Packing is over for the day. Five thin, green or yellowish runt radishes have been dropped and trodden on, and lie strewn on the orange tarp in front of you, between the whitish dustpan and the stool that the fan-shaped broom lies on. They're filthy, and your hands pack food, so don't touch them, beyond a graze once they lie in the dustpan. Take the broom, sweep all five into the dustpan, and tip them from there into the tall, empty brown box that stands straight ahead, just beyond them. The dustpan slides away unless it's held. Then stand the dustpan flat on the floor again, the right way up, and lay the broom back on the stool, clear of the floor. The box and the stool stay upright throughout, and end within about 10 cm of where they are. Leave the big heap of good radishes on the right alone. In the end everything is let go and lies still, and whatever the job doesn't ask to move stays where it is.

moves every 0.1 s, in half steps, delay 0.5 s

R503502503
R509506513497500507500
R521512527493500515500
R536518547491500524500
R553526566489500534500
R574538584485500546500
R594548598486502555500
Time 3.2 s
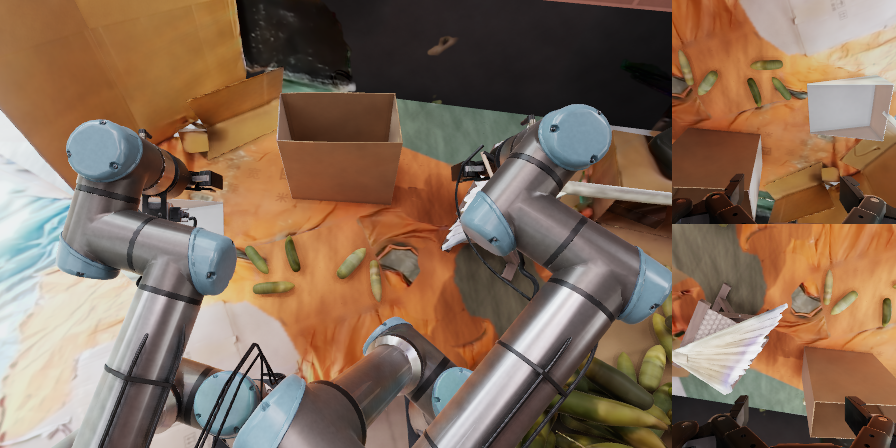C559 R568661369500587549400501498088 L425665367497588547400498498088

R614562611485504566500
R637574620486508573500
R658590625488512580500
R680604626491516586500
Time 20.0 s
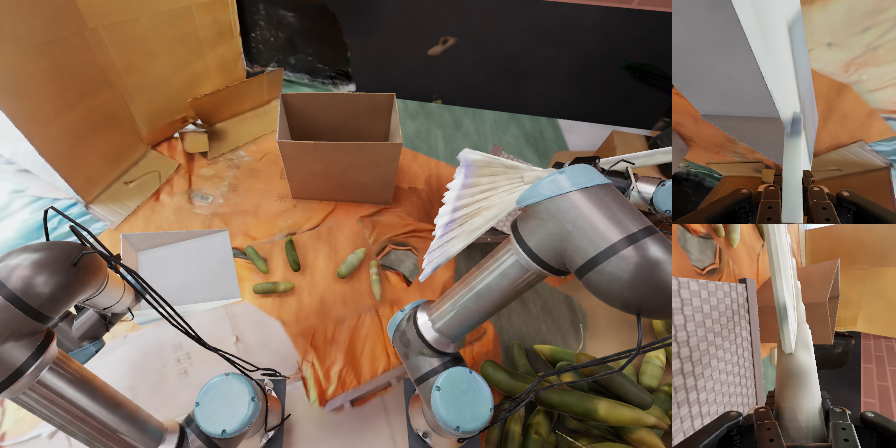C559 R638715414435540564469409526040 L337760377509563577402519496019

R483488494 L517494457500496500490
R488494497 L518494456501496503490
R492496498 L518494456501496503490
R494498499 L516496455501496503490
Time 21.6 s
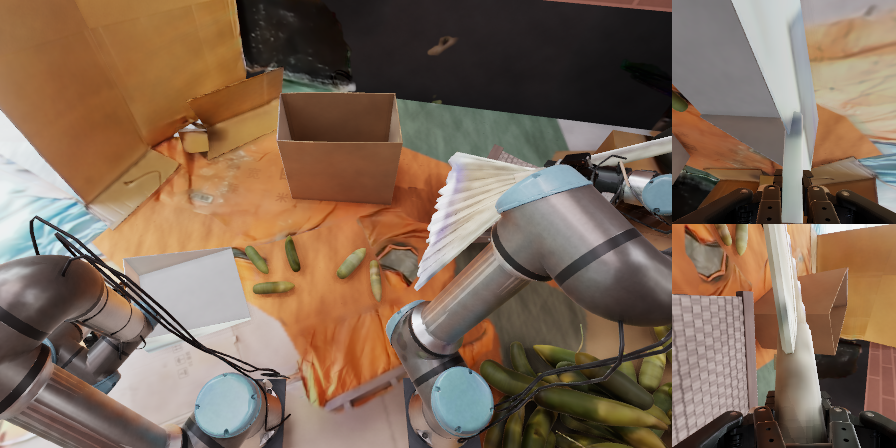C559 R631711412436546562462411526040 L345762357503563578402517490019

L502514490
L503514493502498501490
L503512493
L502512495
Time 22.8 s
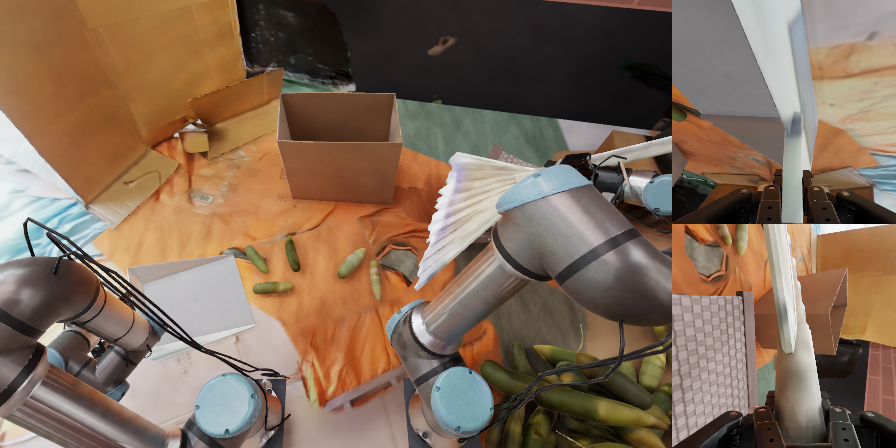C559 R631711412436546562462411526040 L347768352501563578402517488019

L497506501
L497506501
L497506501
L497506501
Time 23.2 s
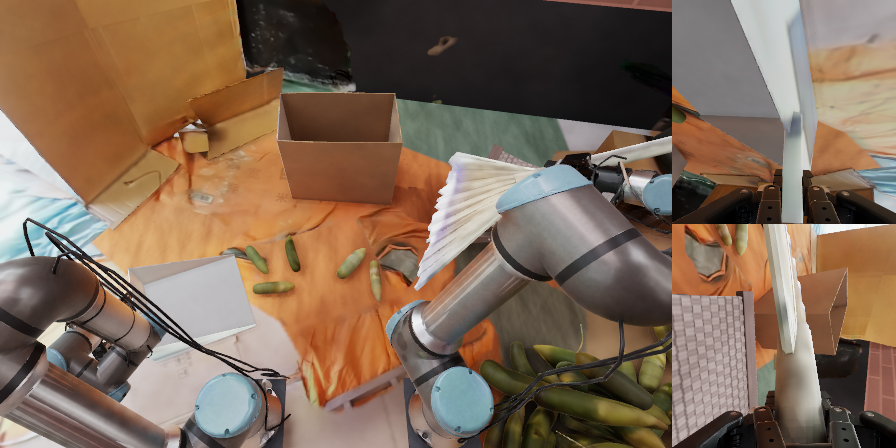C559 R631711412436546562462411526040 L347769352501563578402517488019

L497504501
L497506501
L497506501
L497504501
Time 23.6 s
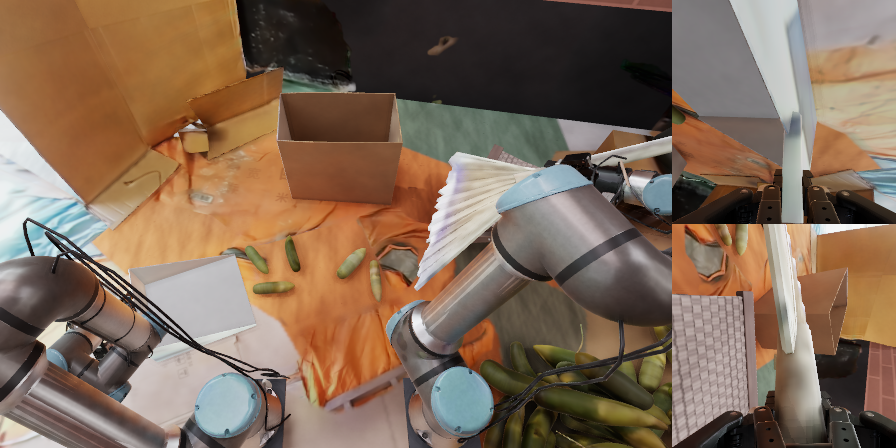C559 R631711412436546562462411526040 L347770352501563578402517488019

hold
hold
hold
hold
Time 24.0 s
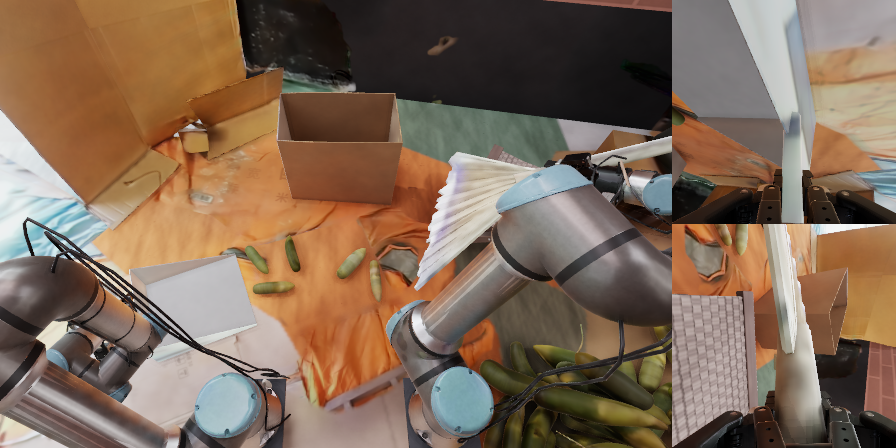C559 R631711412436546562462411526040 L347771352501563578402517488019

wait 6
R492502503498498499490
R465508510494492499490
R425518519486484496490
R375530529479474493490
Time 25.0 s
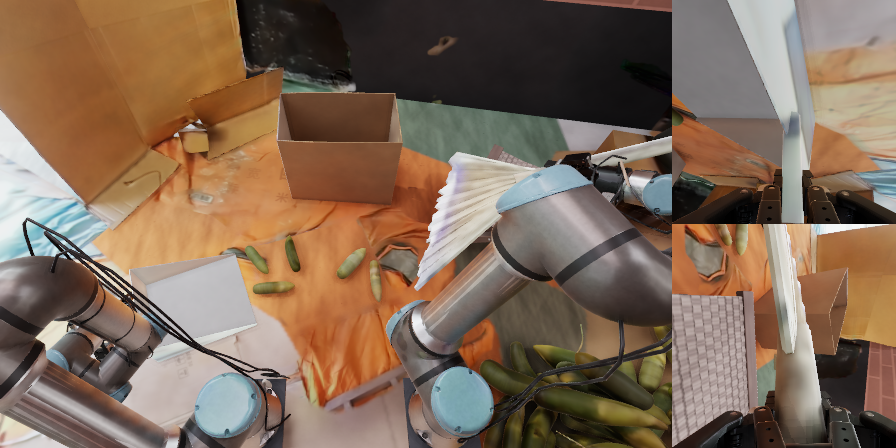C559 R631711412436546562462411526040 L347771352501562578402517488019

R326542535472466489490
R280556534464458482490
R241566529459452475490
R291554519466460478490
R272558508464458473490
R255562493464456464490
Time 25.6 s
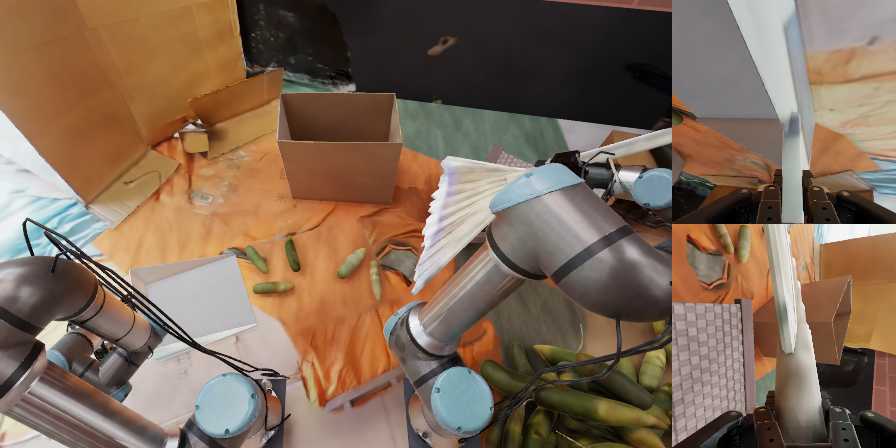C559 R624713414434549556459413527040 L347771352501562578402517488019

R302550491472464470490
R276556479470462460490
R261558465471460452490
R307546469479468460490
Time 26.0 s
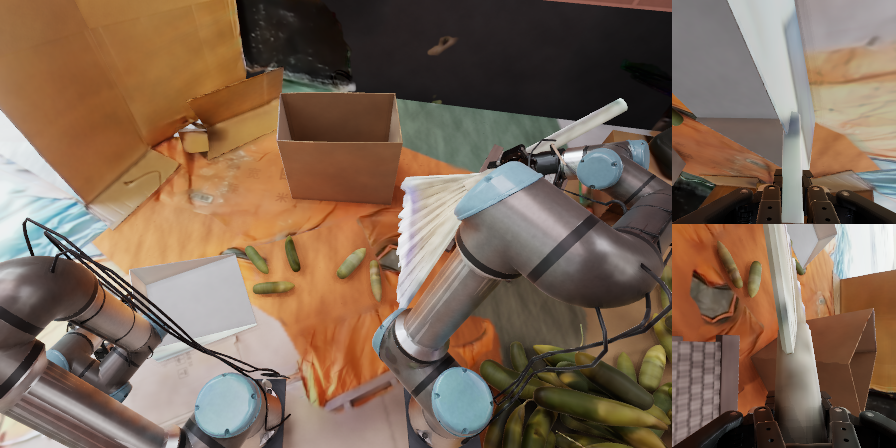C559 R597720418430562535447421531040 L347771352501562578402517488019

R287550455480466451490
R276548442486466443490
R257546426492466435490
R306534438495474447490
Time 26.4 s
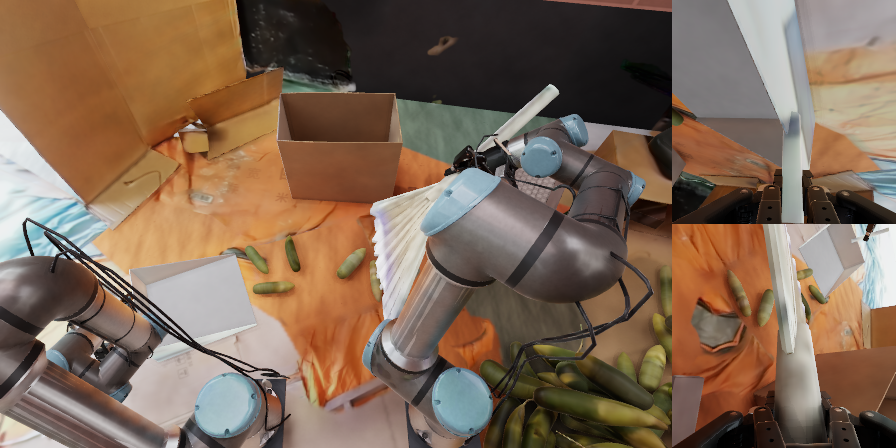C559 R570726417435575515431434531040 L347771352501562578402517488019

R304528428503476444490
R307520423512478444490
R296512411521478444490
R294502402530480443490
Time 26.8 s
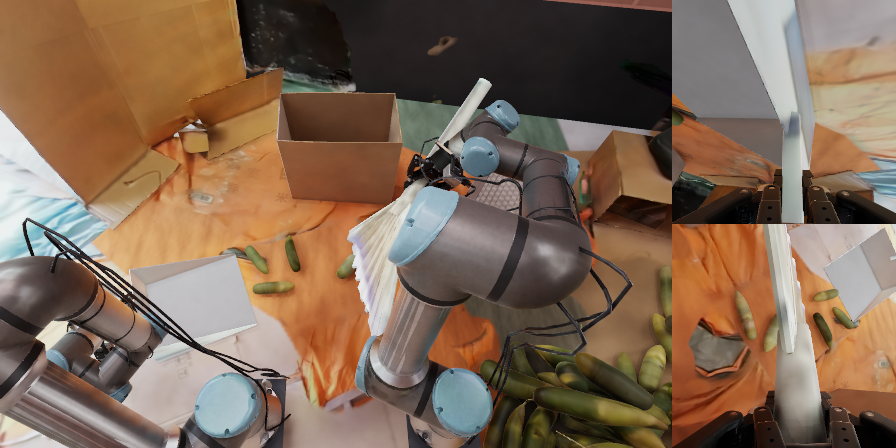C559 R544733412451587499416452525040 L347771352501562578402517488019

R301492396537482449490
R317484396541486457490
R335476398543488465490
R356472406542492475490
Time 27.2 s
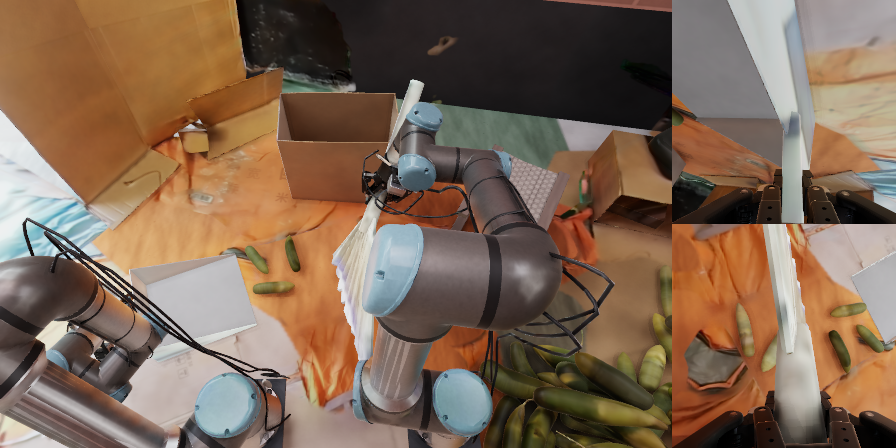C559 R519737403473596494404474515040 L347771352501563578402517488019

R380472416537494482490
R406474431532494488490
R434480448524496491490
R459486466515498496490
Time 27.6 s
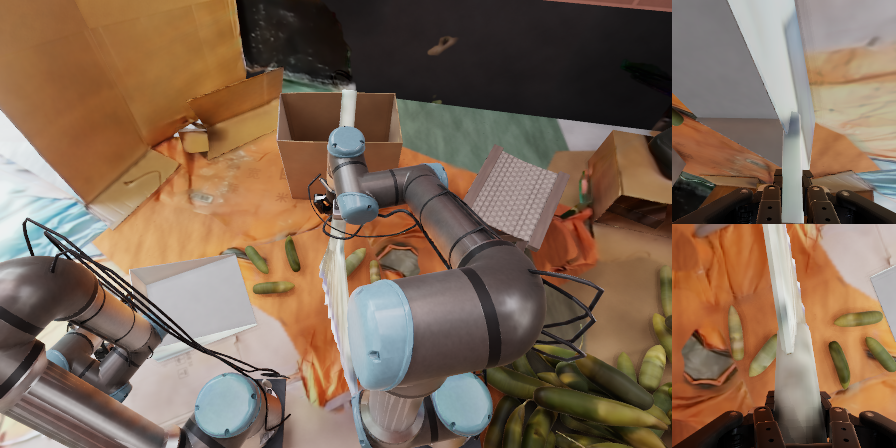C559 R495736391495600506400495505040 L347771352501563578402517488019

R476492480510498498490
R489496491
R495498496
hold
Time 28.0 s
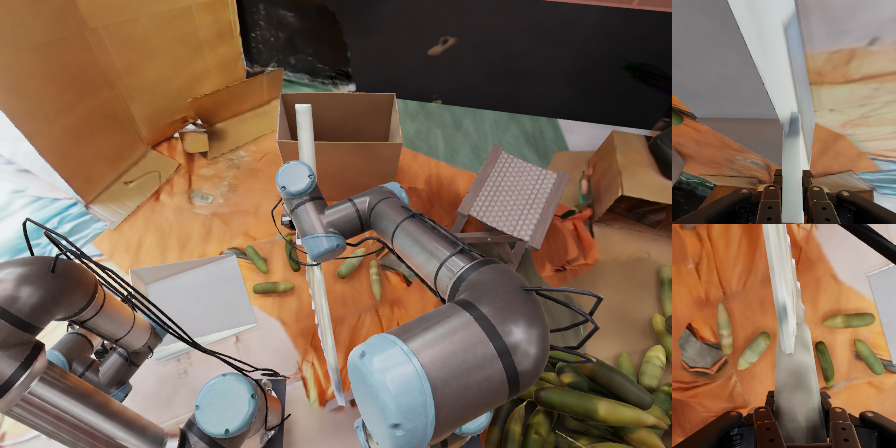C559 R480733381504598522400504501040 L347771352501563578402517488019

hold
hold
hold
hold
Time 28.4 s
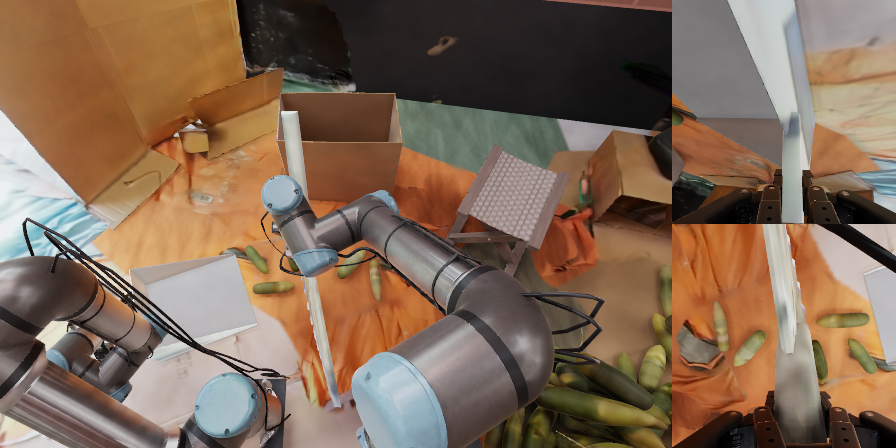C559 R476732378505596527400505501040 L347771352501563578402517488019

hold
R500506500
R498514499
R497526501
R497536501499498502490
R497542501
R496546498
R498548499498496504490
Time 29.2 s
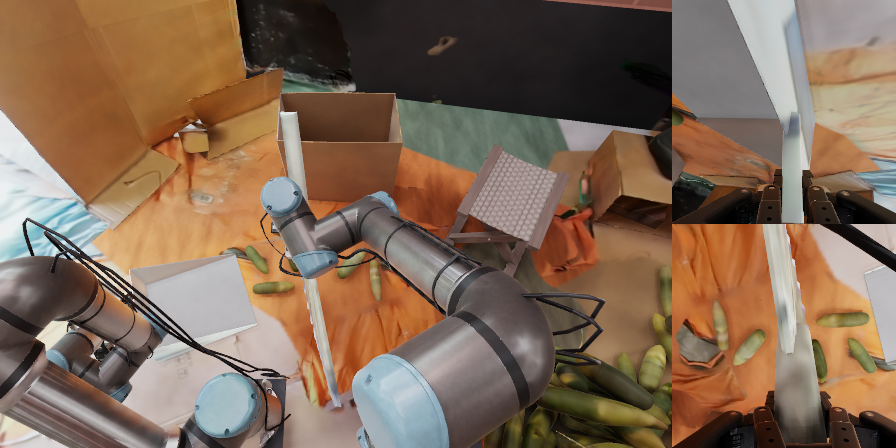C559 R476732378505596527400505500040 L347771352501563578402517488019

R498550499
R496550500
R494550499498496504490
R492546498
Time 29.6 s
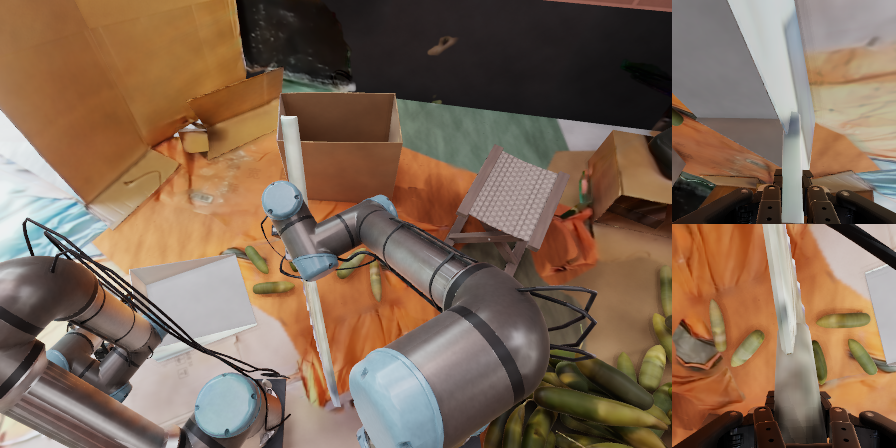C559 R475735378504596528400504500040 L347771352501563578402517488019

R484538497499494502490
R474530495499492502490
R472522494499492502490
R464514492500492500490
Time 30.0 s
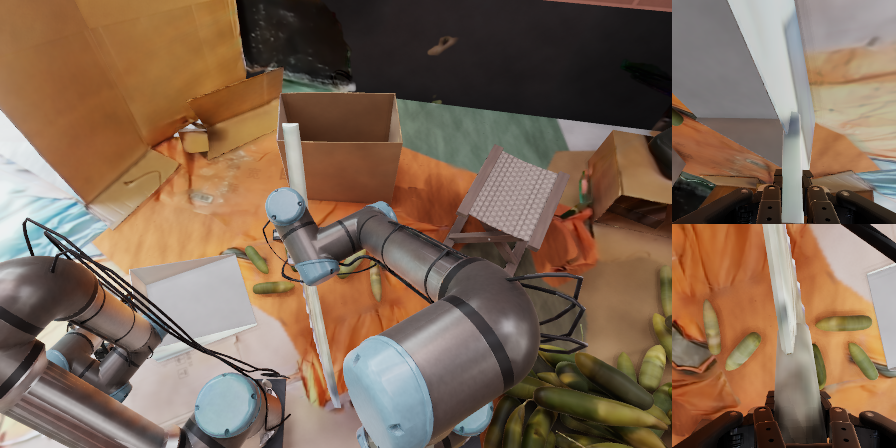C559 R475741378503596527400503499040 L347771352501563578402517488019

R459508492500492500490
R457504493500492500490
R453502492500492500490
R453502492500492500490
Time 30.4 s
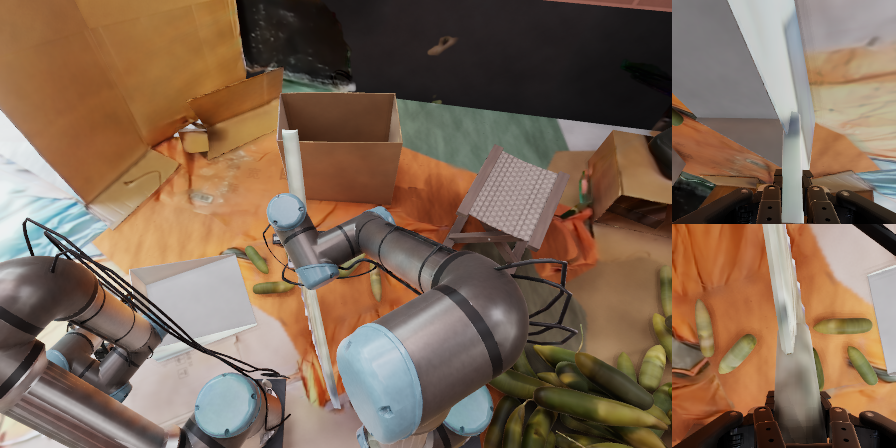C559 R473746377501596527400502497040 L347771352501563578402517488019

R453502492498492499490
R451502491498490499490
R451500491498490499490
R451502491497490501490
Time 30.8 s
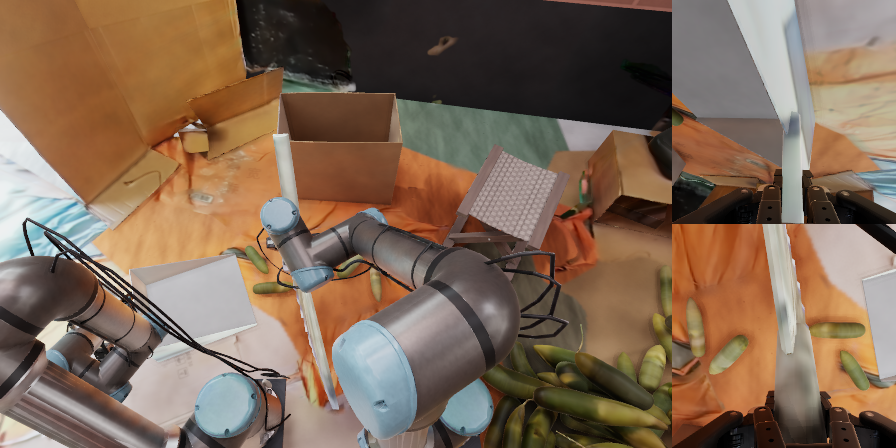C559 R469747376500596527400502493040 L347771352501563578402517488019

R451504491497492501490
R451504493499492502490
R450504495499492502490
R450502499
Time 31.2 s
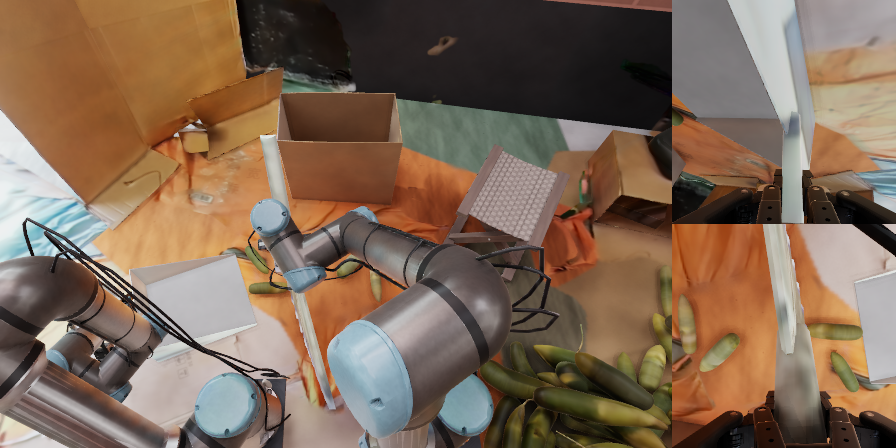C559 R463747376500596527401502490040 L347771352501563578402517488019

R451502502
R452502504
R451502506
R450502508
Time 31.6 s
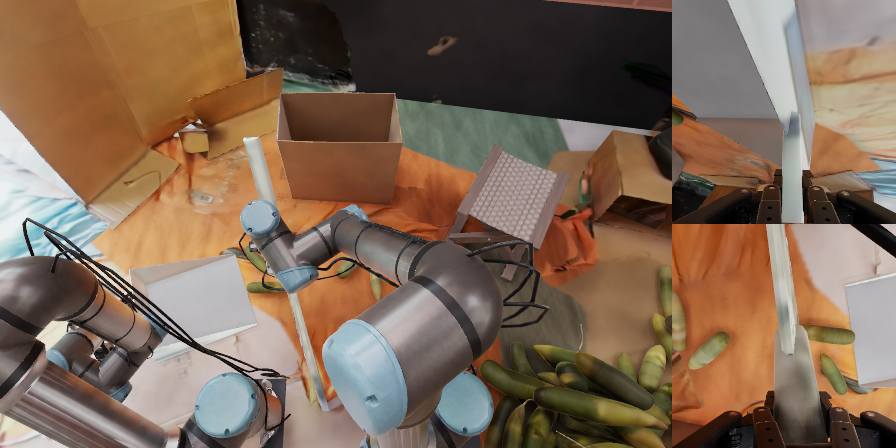C559 R458747375498596527401502486041 L347771352501562578402517488019

R452502509
R451502511
R450502512
R452502513
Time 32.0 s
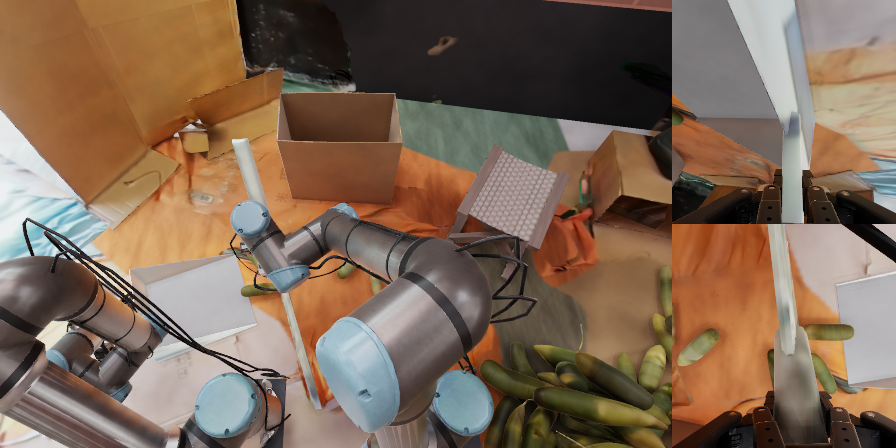C559 R452747375497596527401502484041 L347771352501562578402517488019

R453502516
R454502519
R458500520
R459500523498502499490
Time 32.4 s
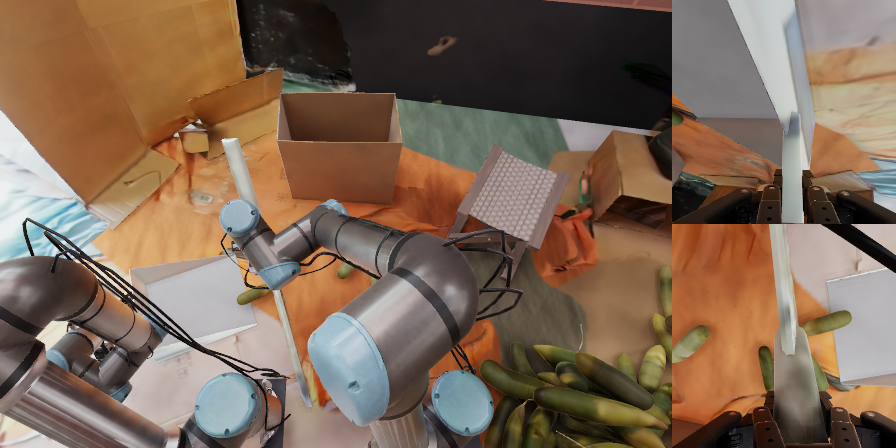C559 R446747376497596527401502484041 L347771352501562578402517488019

R460500526
R462500526500504500490
R463502529
R463502529500504500490
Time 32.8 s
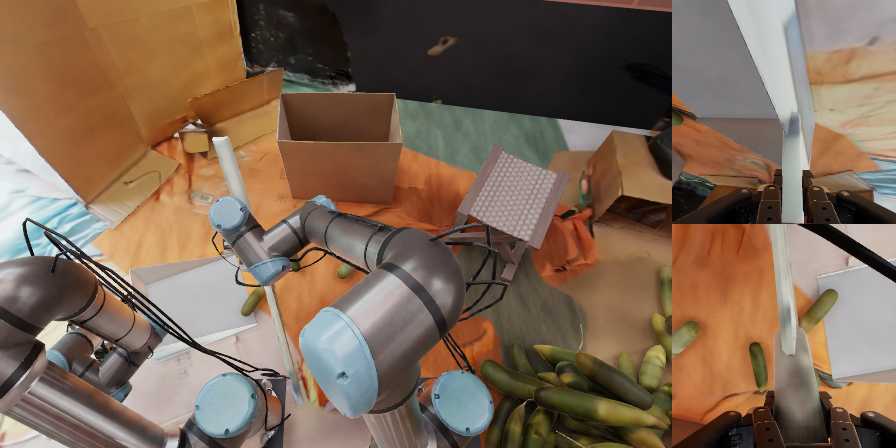C559 R441747378497596527401502484041 L347771352501562578402517488019

R463504527
R461504528498504499490
R461504528
R461504528
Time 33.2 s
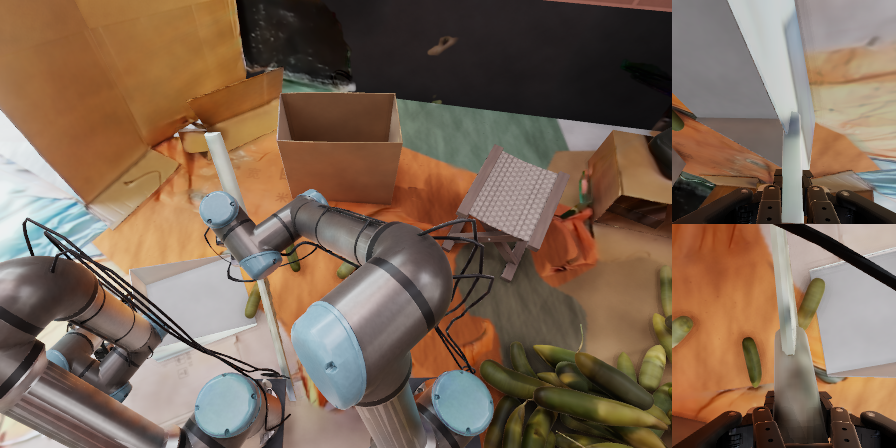C559 R436747381498596527401502485042 L347771352501562578402517488019

R461502528498504499490
R461502528
R463500527500504500490
R460498521
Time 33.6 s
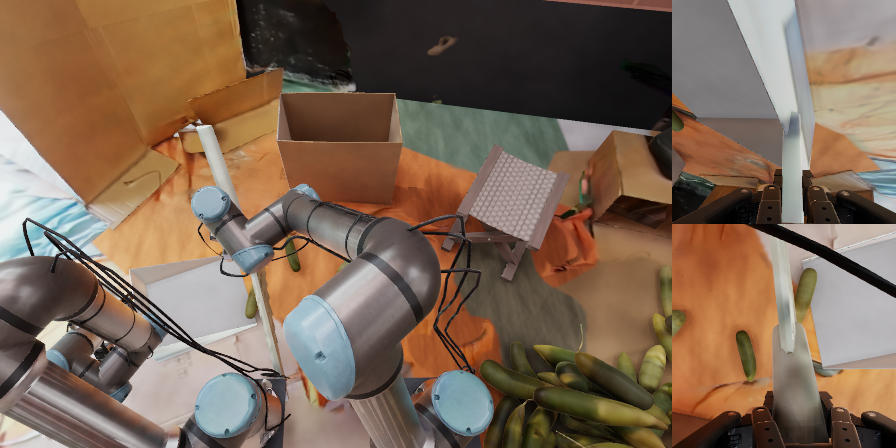C559 R432746384498596527401502487043 L347771352501562578402517488019

R458496516
R459494508
R462494500
R472490498
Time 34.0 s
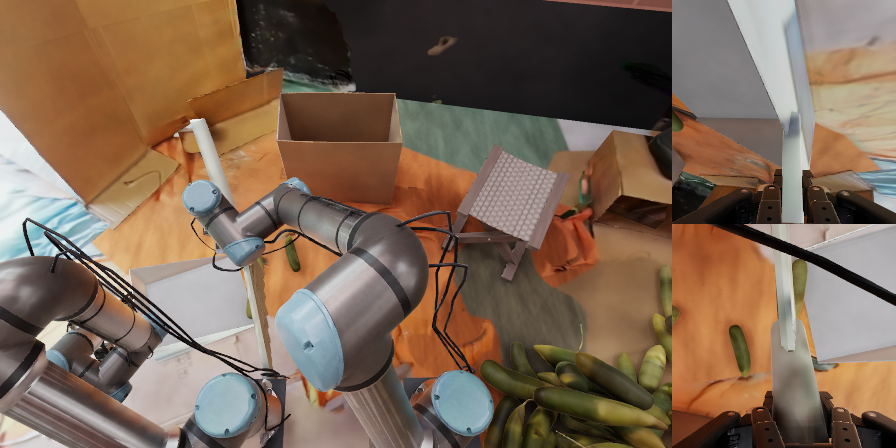C559 R427746388499596527401502488043 L347771352501562578402517488019

R481486498
R494478499
R502470501
R507464503
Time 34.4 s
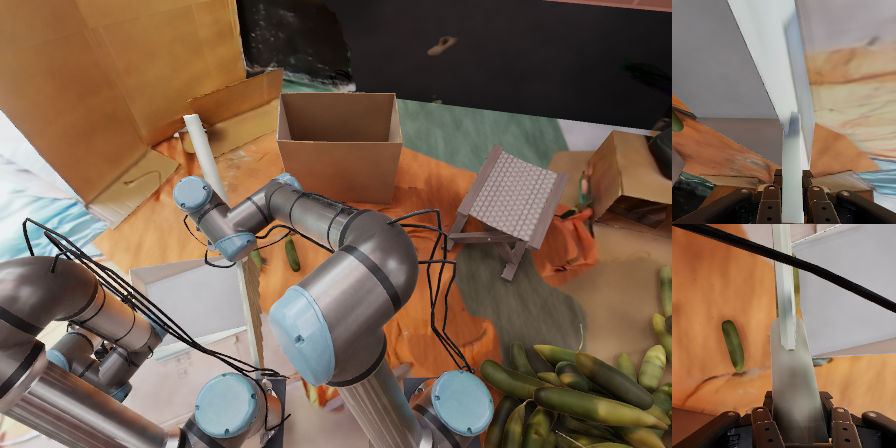C559 R423746390499596527401502489043 L347771352501562578402517488019

R512458508
R517456512500502500460
R518458513500502500460
R523462517500502500460 L496502498501500498490
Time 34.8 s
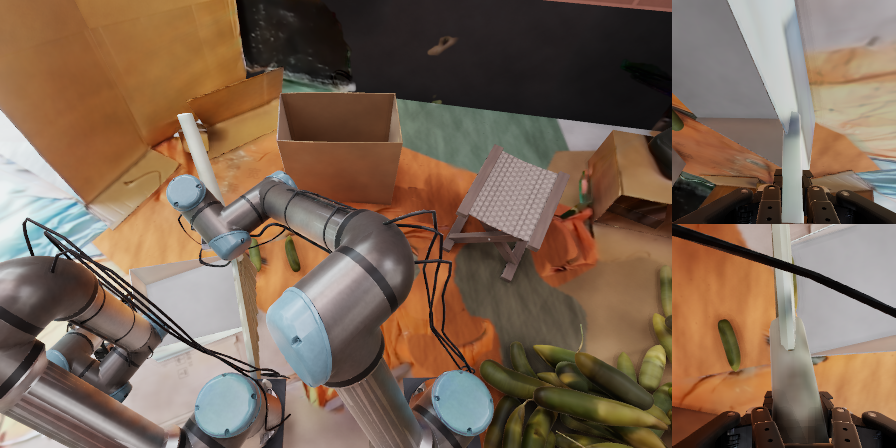C559 R421744389499596527401502489043 L347771352501562578402517488019

R528468520 L493502497502500495490
R531472523 L491502496503500493490
R535476525 L482504492504500486490
R537480526 L475506488506500481490
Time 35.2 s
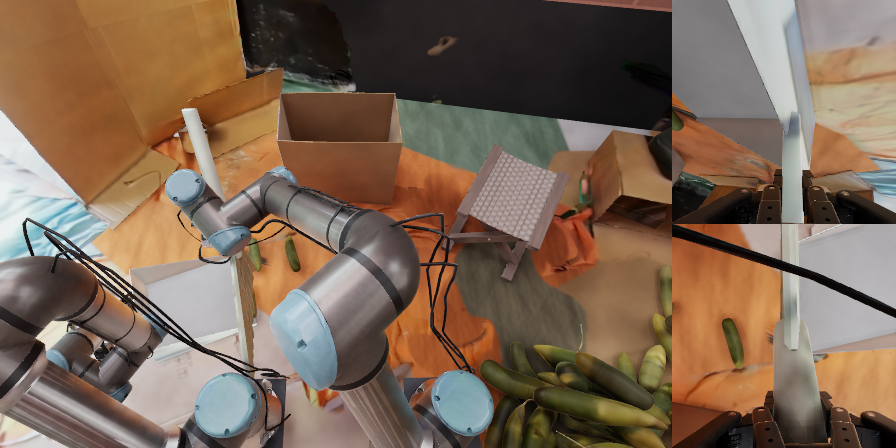C559 R422740390499596527401502489042 L347771352501563578402517488019

R539482525 L469506486509500476490
R539482525 L463506485511500472490
R539482525 L459506484512500468490
R539482526 L457508483512500468490
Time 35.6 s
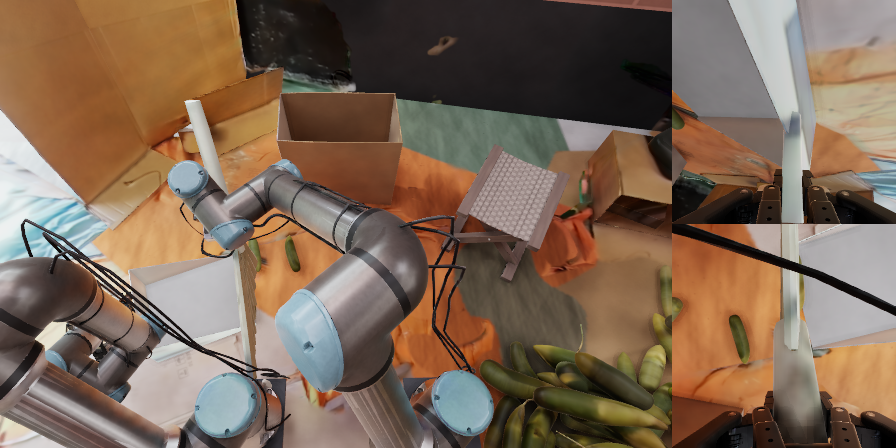C559 R425736392500596527401502490042 L346771352502562578402519488019

R536484523 L457508483513500466490
R532486521 L458510481515500467490
R528488520 L460510482514500469490
R522490514 L467508485512498475490
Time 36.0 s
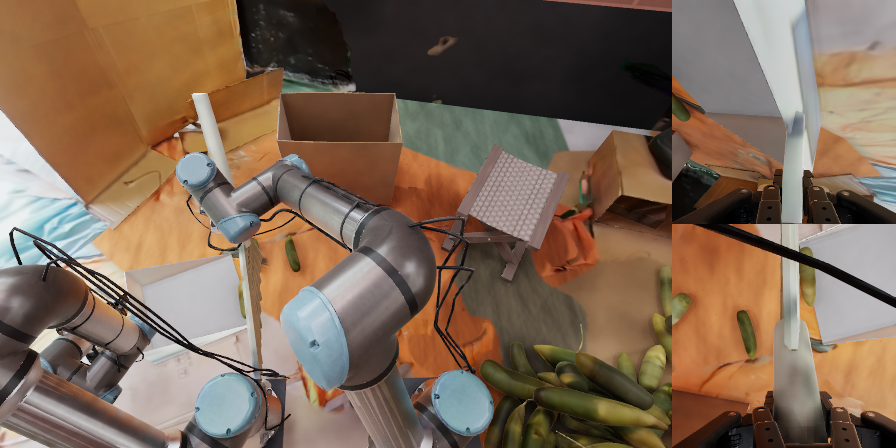C559 R429733395500596527401502490042 L343772351508559580405528489020

R517494510 L471510487511498476490
R510496507 L473510488510498478490
R507498503 L475512488507500479490
R505498502 L476510489507500479490
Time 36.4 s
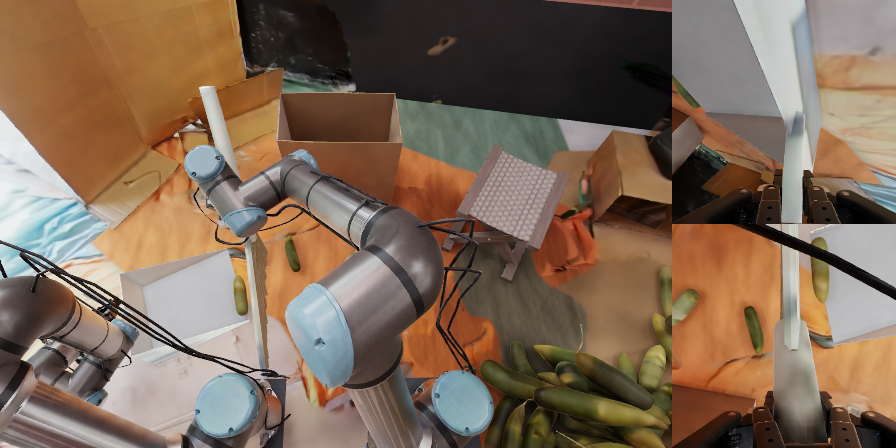C559 R433731398500596527401502490042 L338773349515553583409541491019

R504498502 L478510490506500481490
L484508493507500485490
L484508493506500487490
L485508493506500487490
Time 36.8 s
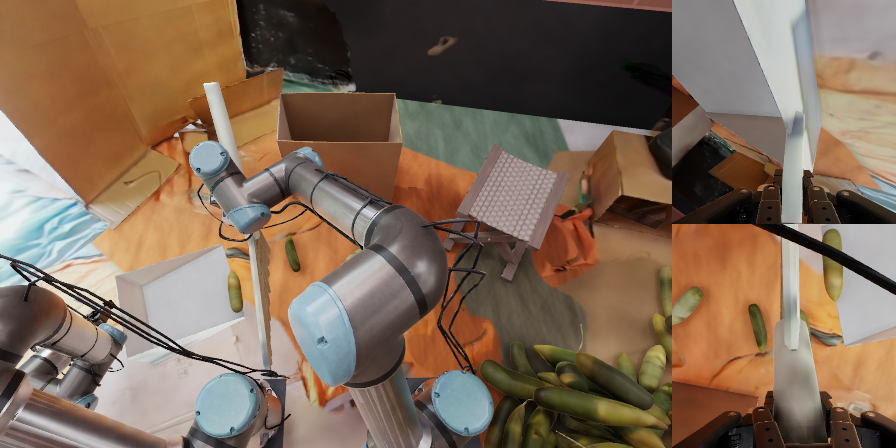C559 R435731399500596527401502490042 L334774347520548586414550492019

L485508493506500487490
L487508494506500487490
L487508494505500489490
L489508495505500489490
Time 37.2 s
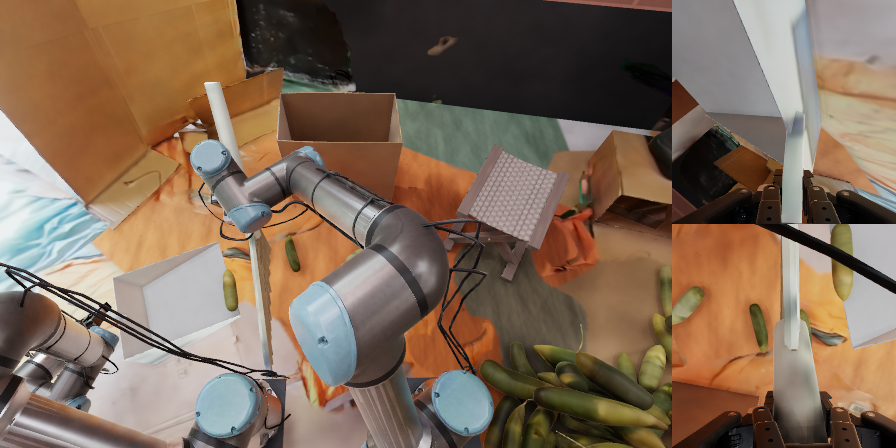C559 R436730399500596527401502490042 L331775346524544587418557494019

L489508495504500491490
L491508496504500491490
L491506496503500493490
L491506496503500493490
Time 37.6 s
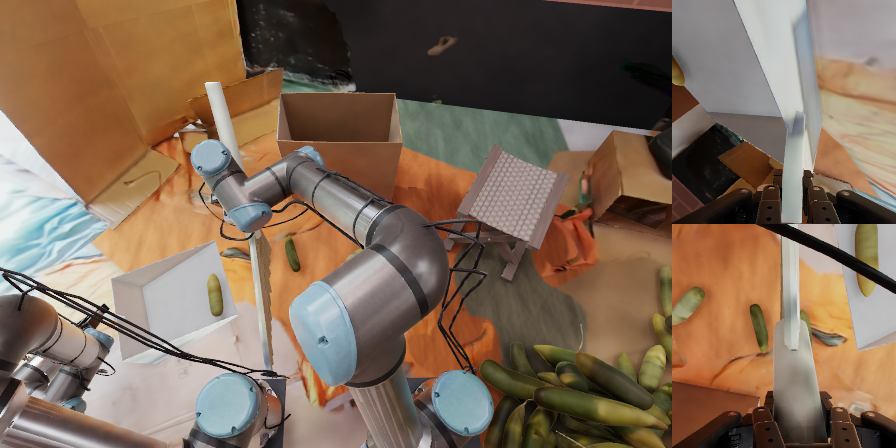C559 R436730399500596527401502490042 L330776345526541588421561495020

L493506497503500493490
L493506497502500495490
L493506497502498495490
L493506497502498495490
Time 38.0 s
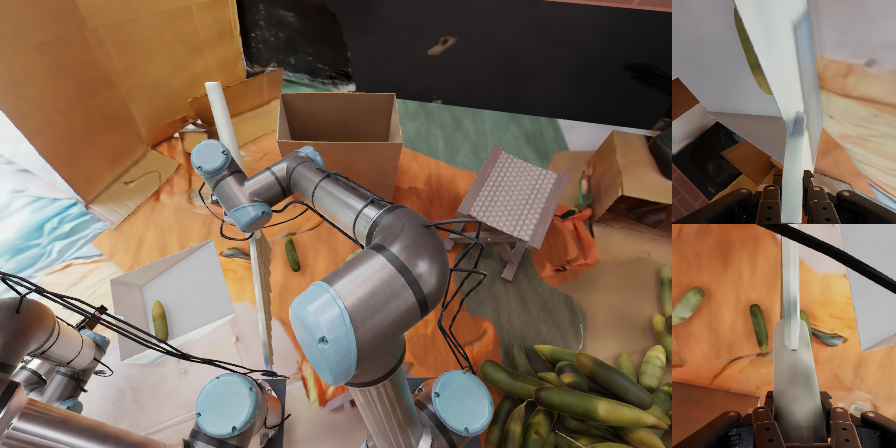C559 R436730399500596527401502490042 L328776345527538588423564496020

L494506495501500494490
L494506495502500492490
L495506496502500492490
L495506496503500493490
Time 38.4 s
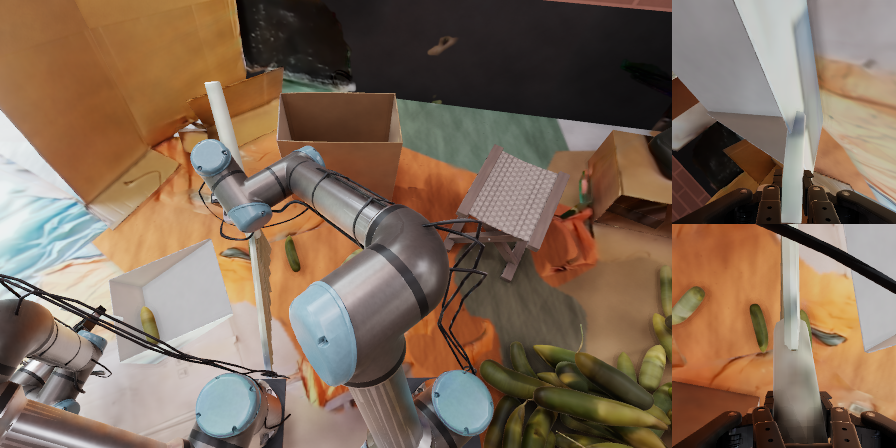C559 R436730400500596527401502490042 L327777345528536589425566497020

L495506496502500495490
L496506498
L496504498
L498504499
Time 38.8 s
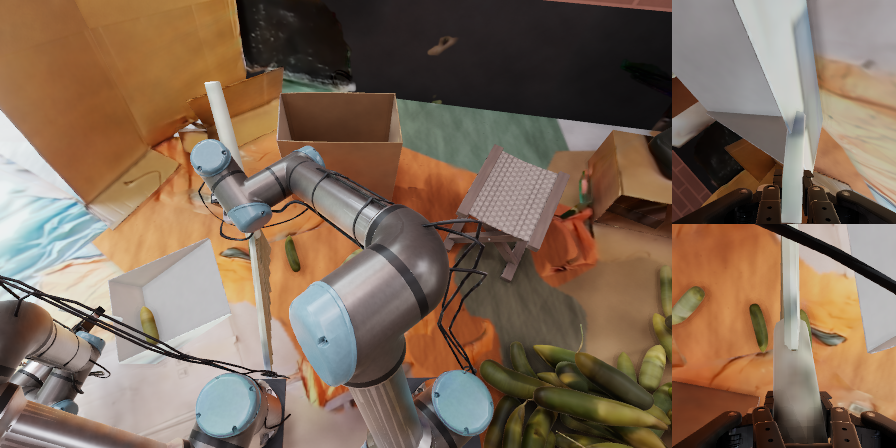C559 R436730400499596527401502490042 L326777344529535589426567498020

hold
hold
hold
hold
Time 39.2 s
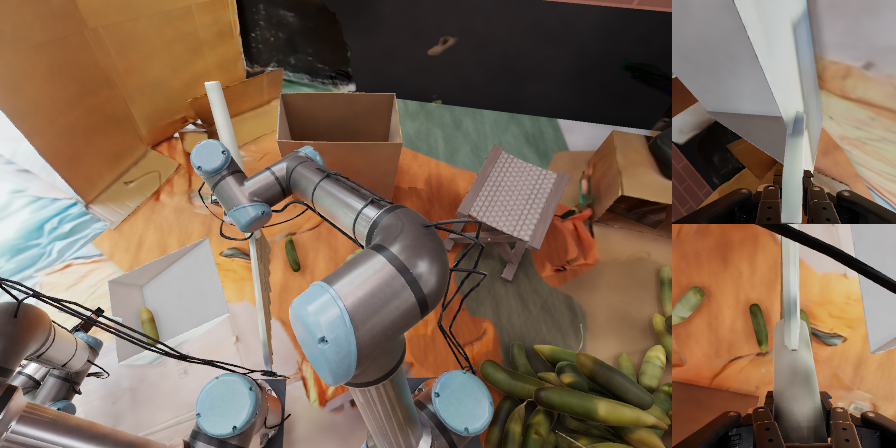C559 R436730400500596527401502490042 L326778344530534589428569498020

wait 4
R522504523500502504490
R579508582502506510490
R659512652507510519490
R649508641508510517490
R706506674514512522490
R661502629512510517490
R691500636515510516490
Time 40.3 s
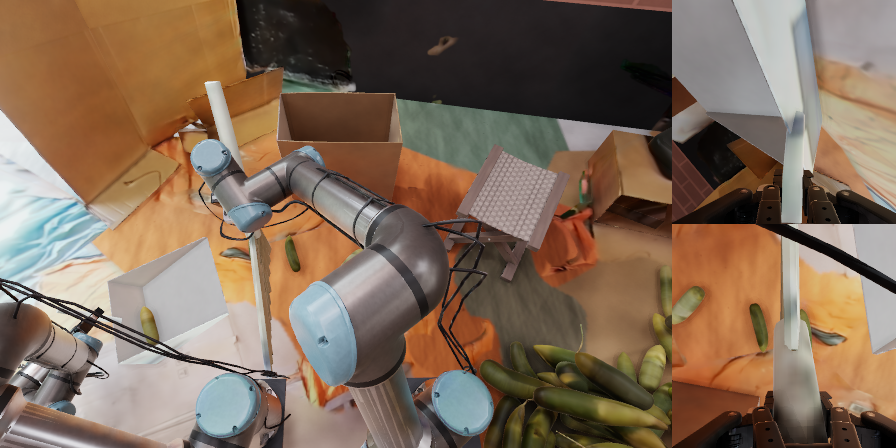C559 R436730400499596527400502490042 L326778344530533590428569499020

R673498612514508513490
R632498582511506509490
R589498552508504506490
R549498527505502504490
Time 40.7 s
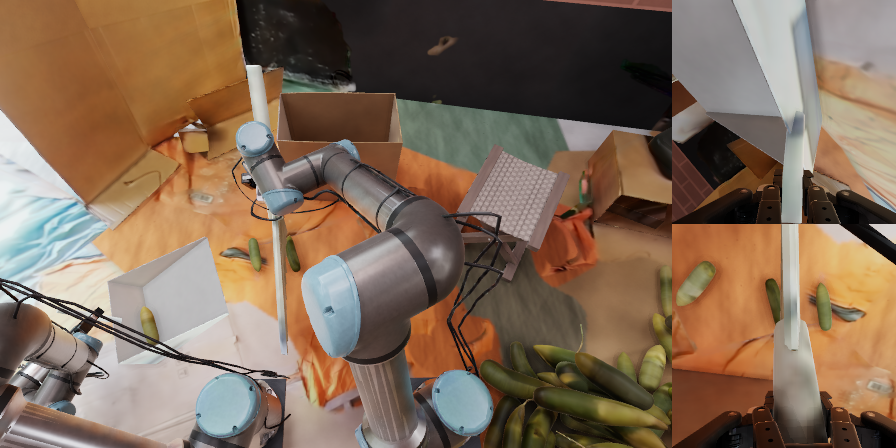C559 R454732418494595530400495494042 L326778344530533590428569499020

R525498513
R513498506
R505496502
hold
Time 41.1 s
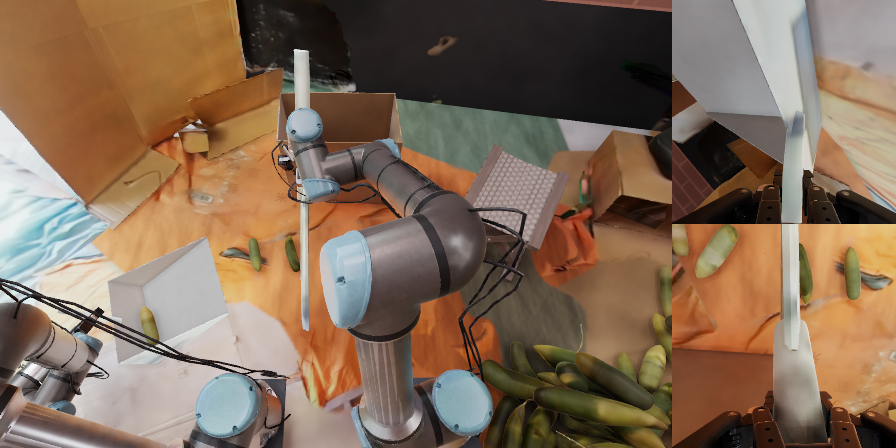C559 R474732432489593535401490498042 L326778344530533590428569499020

hold
hold
hold
hold
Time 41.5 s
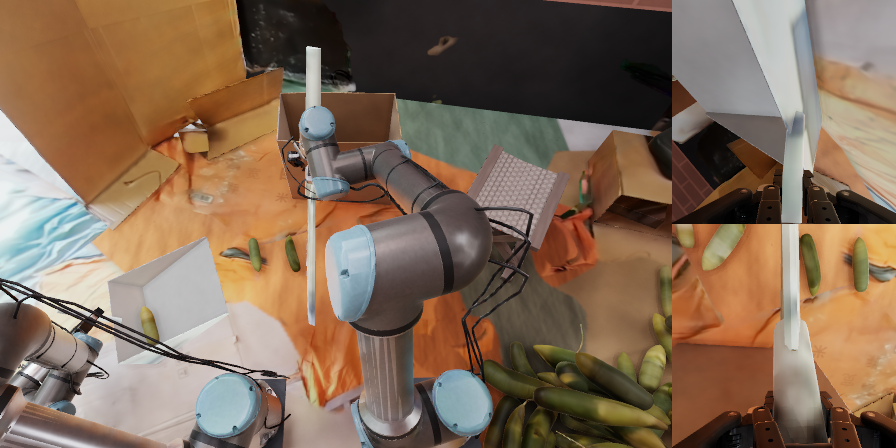C559 R479732434488592537401488498042 L326778344530533589428569499020

hold
hold
R498506499 L504496502499500502490
R498510499 L507492503498500505490
